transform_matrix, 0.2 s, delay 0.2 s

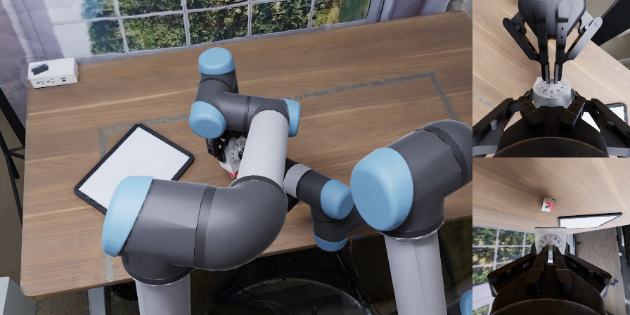R 502 126 153, 76 54 -36, -58 82 0, 9. L 539 152 138, -15 -10 -98, -58 82 0, 76. Camera -165 293 1238, 52 -11 -85, -20 -98 0
right matrix: -0.299 -0.575 0.761 0.502 -0.205 0.818 0.538 0.126 -0.932 0.005 -0.363 0.153; gripper: 0.009
left matrix: -0.804 -0.577 -0.146 0.539 -0.568 0.817 -0.098 0.152 0.176 0.004 -0.984 0.138; gripper: 0.076

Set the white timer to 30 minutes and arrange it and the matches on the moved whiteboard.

right matrix: -0.311 -0.574 0.758 0.491 -0.207 0.819 0.535 0.118 -0.928 0.010 -0.373 0.159; gripper: 0.057
left matrix: -0.805 -0.576 -0.145 0.539 -0.567 0.818 -0.099 0.152 0.176 0.002 -0.984 0.138; gripper: 0.036
